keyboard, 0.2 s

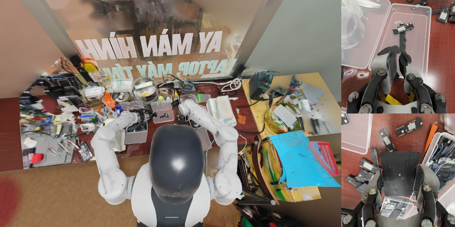R 102 1177 502, -7 99 14, 87 -1 50, 55. L -114 1191 516, 84 46 30, 34 0 -94, 0. Camera 1237, 1 91 41, 100 -1 0

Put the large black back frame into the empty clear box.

R> a28 r2 w8 i4 e3 j1 x11
